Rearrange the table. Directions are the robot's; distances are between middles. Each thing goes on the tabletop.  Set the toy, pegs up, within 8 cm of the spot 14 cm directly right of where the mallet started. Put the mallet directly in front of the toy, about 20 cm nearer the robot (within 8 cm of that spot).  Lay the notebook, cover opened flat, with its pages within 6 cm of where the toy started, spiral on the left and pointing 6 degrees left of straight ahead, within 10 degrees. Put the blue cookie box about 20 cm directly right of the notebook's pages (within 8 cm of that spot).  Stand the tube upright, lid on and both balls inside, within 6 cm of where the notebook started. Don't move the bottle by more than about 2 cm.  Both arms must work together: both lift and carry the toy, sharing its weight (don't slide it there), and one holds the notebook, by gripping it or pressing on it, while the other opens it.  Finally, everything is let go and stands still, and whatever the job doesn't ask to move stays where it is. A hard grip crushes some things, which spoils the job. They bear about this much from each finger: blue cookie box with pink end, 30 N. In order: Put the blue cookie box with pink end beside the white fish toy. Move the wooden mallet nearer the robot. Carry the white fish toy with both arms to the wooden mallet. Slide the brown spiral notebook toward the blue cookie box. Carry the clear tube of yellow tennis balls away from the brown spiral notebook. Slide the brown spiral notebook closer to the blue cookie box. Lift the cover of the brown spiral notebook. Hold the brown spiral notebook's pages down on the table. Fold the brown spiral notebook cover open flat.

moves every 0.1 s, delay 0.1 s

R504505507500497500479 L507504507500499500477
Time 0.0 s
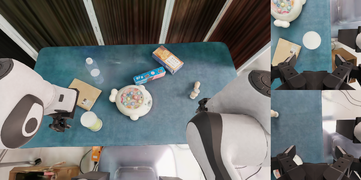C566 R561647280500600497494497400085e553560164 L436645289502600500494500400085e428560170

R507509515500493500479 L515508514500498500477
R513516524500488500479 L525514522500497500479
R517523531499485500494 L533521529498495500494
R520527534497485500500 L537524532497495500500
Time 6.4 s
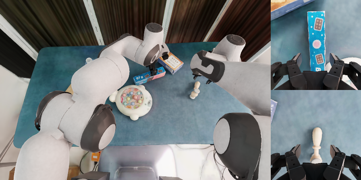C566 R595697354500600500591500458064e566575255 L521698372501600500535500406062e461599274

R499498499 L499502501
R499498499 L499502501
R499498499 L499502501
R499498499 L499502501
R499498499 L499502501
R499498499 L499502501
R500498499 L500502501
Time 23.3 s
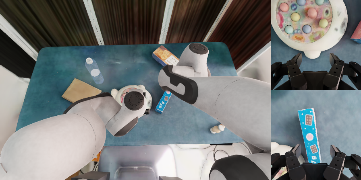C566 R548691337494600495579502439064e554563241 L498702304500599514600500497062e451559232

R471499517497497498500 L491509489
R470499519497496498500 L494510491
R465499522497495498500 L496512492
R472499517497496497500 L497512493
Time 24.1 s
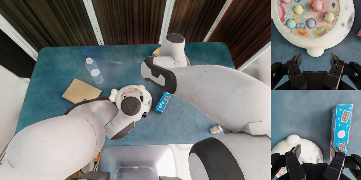C566 R527691348492599492586503449064e549570250 L496705302500599515600500498062e451559233

R473500519497496496500 L498505496
R472502521498496496500 L499504496
R475502519498496496500 L499503497
R476510519498496495500 L499503497
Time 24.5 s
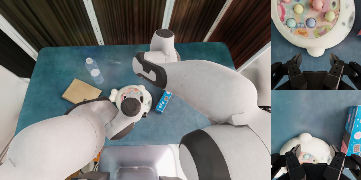C566 R517692353490599491589504454064e546575255 L496705302500599515600500497062e451559233

R480516517498496495500 L499503498
R487516514498497494500 L499502498
R493519510499498494500 L499502498
R497518507499499494500 L499502498
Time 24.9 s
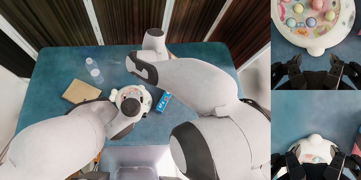C566 R510698357490599489590505457064e544580260 L496705302500599515600500497062e452559233

R500516505499499494500 L499502498
R501512505500499494500 L499502498
R501509506501499494500 L500502498
R502507505501500494500 L500502499
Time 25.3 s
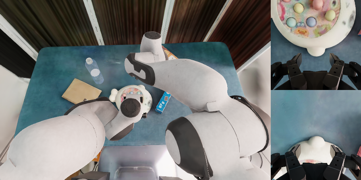C566 R509703357490599487591503458064e543584263 L496706302500599515600500497062e452559233

R502506505502500495500
R503506505502500495500
R503507504502500495500
R503506504501500495500
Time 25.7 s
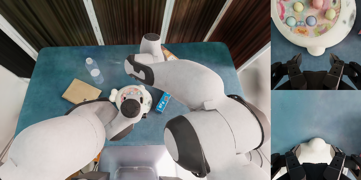C566 R509706357490599487591504458064e543586264 L496706301500599515600500497062e452559233

R503503504501500494500
R503500504502500495500
R503498504502500495500
R503497504502500495500
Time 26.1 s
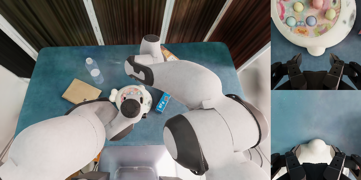C566 R509707357490599487591503458064e543587265 L496706301500599515600500497062e452559233

R503497503502500494500
R503497503502500494500
R503497503502500494500
R503497503501500495500
R503497503501500495500
R503497503501500495500
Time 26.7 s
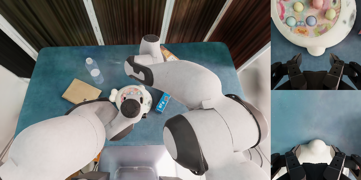C566 R509707358491599488591503458064e543587265 L496706301500599515600500497062e452559233

R503498502501500495500
R503498502501501496500
R503498501501501496500
R503498501501501496500
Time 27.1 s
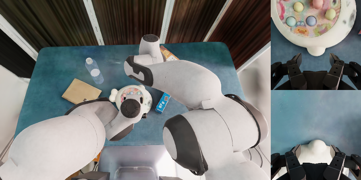C566 R509707358492599488591503459064e542587265 L496706301500599515600500497062e452559233

R503498501501501496500
R503498501501501496500
R503498501501501496500
R502498501501501497500
R502498501
R502498501
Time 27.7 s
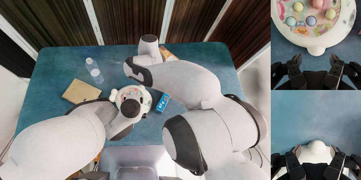C566 R509707358494599489591501458064e542587265 L496706301500599515600500497062e452559233

R503498501
R503498501
R503508499 L501510500
R503517498 L501519500
R502518498 L501519500
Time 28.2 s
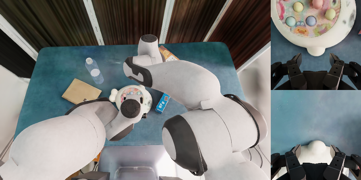C566 R509708358494599489591501458064e542587265 L496707301500599515600500497062e453560234

R501522496 L500522500
R501522496 L501521501500499500500
R501519496 L501517502
R502516497 L502514503
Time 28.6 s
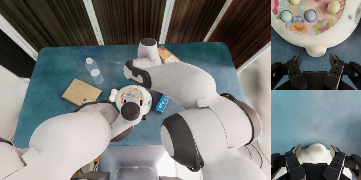C566 R509714358494599489591501458064e542589267 L496714301501599515600500497062e456562238

R502514497 L502512503
R502509497 L502507503
R502509498 L501507503
R502509498 L501507503
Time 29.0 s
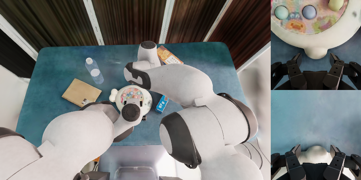C566 R509717357494599489591501458064e541591268 L496717301500599515600500498062e459564240

R502508498 L501506503
R502509498 L501507503
R502510498 L501508503
R502509498 L501507503
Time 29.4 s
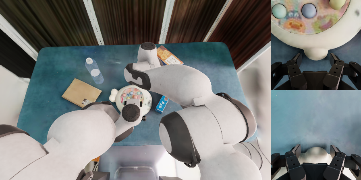C566 R509719357494599489591501458064e541592268 L496718301500599515600500497062e460565241

R502507498 L501505503
R502504499 L501503502
R502503499 L501503502
R502502499 L501503502
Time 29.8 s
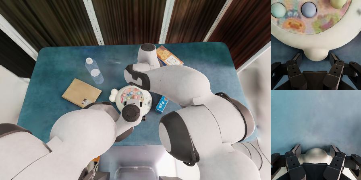C566 R509720357495599489591500458064e541592268 L496719301500599515600500498062e461566241

R502502499 L501503502
R502502499 L501503502
R502502499 L501503502
R502502499 L501503502
R502502499 L501503502
R502502499 L501503502
R502502499 L501503502
R502502499 L501503502
R502502499 L501503502
R501501498 L501499503
R500501497 L502496504
R499501495 L502495506
R499501493 L502495507
R498501492 L500495507
R497501490 L498496506
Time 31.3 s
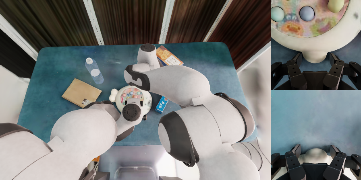C566 R509720357495599490591500458065e541592268 L497719303501599516600500498062e461566242

R496501489 L497496505501500501500
R496501488 L496496505
R496501488 L497495506502500500500
R496501488 L498495506503500500500
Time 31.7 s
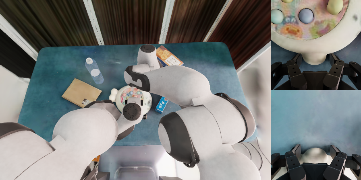C566 R509720357495599491591501458065e541592268 L497719304500599517600500497062e462567242

R496500488498499500494 L499495506
R496499488498499500494 L499495506
R496499488497499500494 L499496505
R497500487497499500500 L499496505
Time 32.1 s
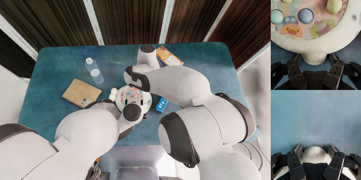C566 R509720357495600492591501458058e541592268 L497719305500598519600500497062e463567241

R497500487497499500492 L499497505500499500490
R497499487497499500492 L499498505500499500490
R497499487497499500492 L498498505500499500484
R496501485496499500500 L496497505500498500493
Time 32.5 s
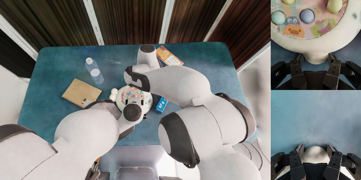C566 R509719358495600493591501458051e541591268 L497718304500598519600500496053e462567241

R496502484496499500500 L496497505500498500493
R496502484496499500500 L496497505500498500493
R496502484496499500500 L496497505
R496502484496499500500 L496497505
R496502484496499500500 L496497505
R496502484496499500500 L496497505
R496502484496499500500 L496497505
R496502484496499500500 L496497505
R496502484496499500500 L496497505
R496502484496499500500 L496497505
R496502484496499500500 L496497505
R496502484496499500500 L496497505
R496502484496499500500 L496497505
R496502484496499500500 L496497505
R496502484496499500500 L496497505
R496502484496499500500 L496497505
R496502484496499500500 L496497505
R496502484496499500500 L496497505
R496502484496499500500 L496497505
R496502484496499500500 L496497505
R496500484496499500500 L496493505
R496498484496499500500 L496490505
R496494484496499500500 L496486505
R496490484496499500500 L496482505
R496484484496499500500 L496476505
R496478484496499500500 L496470505
R496472484496499500500 L496464505
R497467484496499500500 L497460505
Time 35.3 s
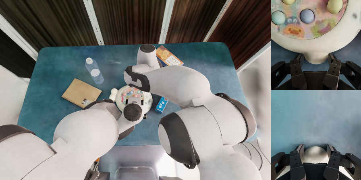C566 R508718358495600493591501458051e541591267 L497717304499598518600501496052e461566240

R498468484495499500500 L497461504
R498470484495499500500 L497464502
R498479483495499500500 L496473501
R498488483495500500500 L496481500
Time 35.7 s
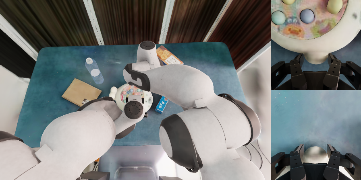C566 R508713359495600494591502458051e541589266 L497712305499598518600502497052e459564238

R498493483495500500500 L495486500
R498493484495500500500 L495486501
R498492485495500500500 L495486502
R498491487495500500500 L496485504
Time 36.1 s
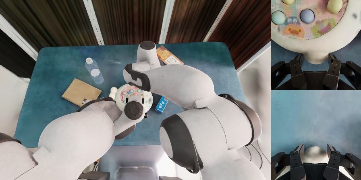C566 R509714358495600493591501458051e541588266 L497713304499598518600502497052e458563237

R497490487495500501500 L496485504
R497490487496500501500 L496485504
R497490487496500501500 L496485504
R497490487496500501500 L496485504
R497490487496500501500 L496485504
R497490487496500501500 L496485504
R498490487495500501500 L496485504
R498492487495500500500 L496487504
R499495487496500500500 L497489504
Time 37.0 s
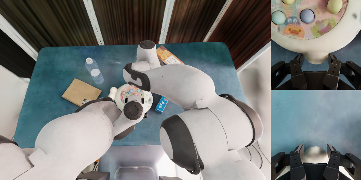C566 R508712357495600492591501458051e541588265 L497711304499598518600501497052e458562237

R499497488496500501500 L497491505
R499498488496500501500 L497492506
R499498488496500501500 L497492506
R499498488496500501500 L497492506
R499498488496500501500 L497492506
R500498488496500501500 L497492506
R499498488496500501500 L497492506
R500498488496500501500 L497492506
R500498488496500501500 L497492506
R499498488496500501500 L497492506
R500498488496500501500 L497492506
R501494487496501501500 L497489506501501499490
R503491486496502501500 L497486506
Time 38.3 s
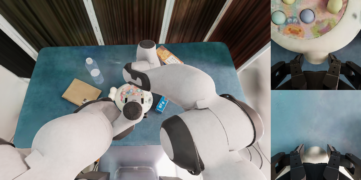C566 R508712357495600492591501458051e541587265 L497711304500598518600501497052e457562236

R506484484496504501500 L496479506501504499490
R509479482496506501500 L496473506500506499490
R514473480496509501500 L497467507500509499490
R518469478496511501500 L499463507500511499490
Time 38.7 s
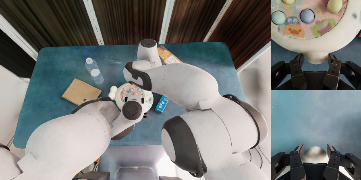C566 R510708357496600493589501454051e542585263 L497707304500598519600501493052e454560234

R523469476496512501500 L503464506500512499490
R527471474495513502500 L507466505500512499490
R531477473495514503500 L512472505500513498490
R535482473495514503500 L516477506500513498490
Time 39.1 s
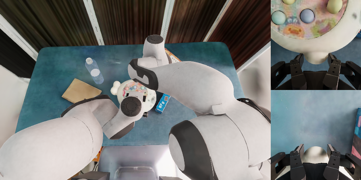C566 R519701355496600494583500444051e545579259 L499699304502598518598501480052e450558230

R539488475496514503500 L521483508500513498490
R542492476497514503500 L525488510500513499490
R531494480497511503500 L521491512500509499490
R532496482498511503500 L524493514500509499490
